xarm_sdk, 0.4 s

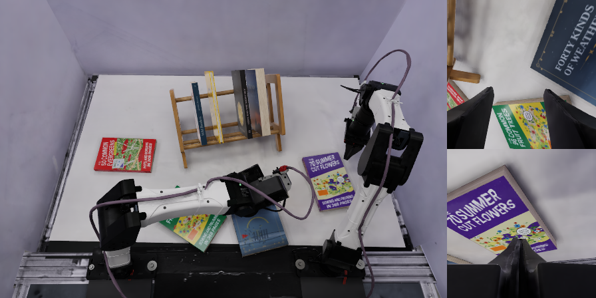R 335 -408 77, -10 3 -99, -32 -95 0, 0. L 197 -43 133, 64 -15 -75, -72 -45 -53, 54. Camera -157 14 953, 51 -1 -86, -1 -100 0
right.set_servo_cartesian([335.0, -408.3, 77.4, 179.7, 6.2, -18.5])
right.set_gripper_position(0)
left.set_servo_cartesian([197.3, -42.6, 132.9, -144.9, -23.2, -73.5])
left.set_gripper_position(504)

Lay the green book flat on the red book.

right.set_servo_cartesian([334.8, -408.3, 77.4, 179.7, 6.2, -18.5])
left.set_servo_cartesian([139.5, -23.3, 112.4, -153.3, -9.1, -87.9])
left.set_gripper_position(577)
